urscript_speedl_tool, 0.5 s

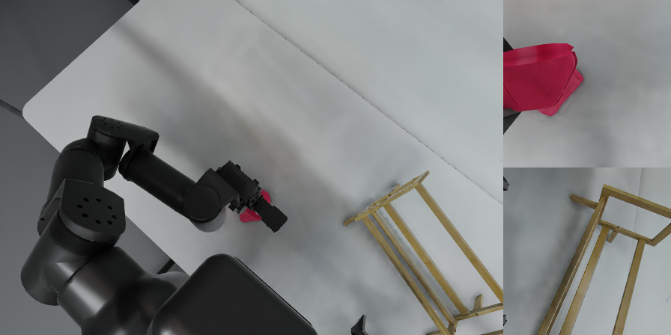R 332 908 -194, 34 60 73, 90 1 -43, 107. L -11 925 115, 9 99 -6, -68 2 -73, 40. Camera 1052, 0 98 22, 100 0 0

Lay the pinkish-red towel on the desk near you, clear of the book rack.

speedl(in_tool([0.000, 0.000, 0.000, 0.00, 0.00, 0.00]), a=5) # right
rq_move(0) # right
speedl(in_tool([0.097, 0.048, 0.026, -0.02, 0.03, 0.19]), a=5) # left
rq_move(255) # left
